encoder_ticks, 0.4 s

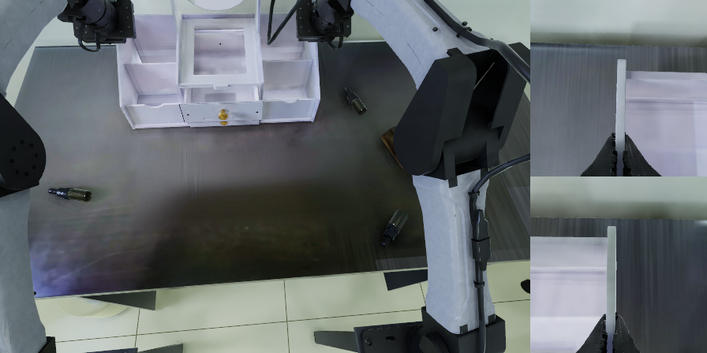R joints 12 142 137 -51 7 10, 603 -170 123, 56 0 -83, 0 -100 0, 4. L joints -6 142 136 -51 -3 -6, 609 226 122, 55 0 -84, 0 -100 0, 4. Camera 54 -1 567, 44 -8 -90, -8 -100 5
2186,3667,3606,1470,2124,2157,4,1976,3664,3600,1469,2009,1983,4

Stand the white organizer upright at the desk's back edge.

2183,3673,3592,1475,2121,2157,36,1974,3667,3581,1477,2008,1983,36
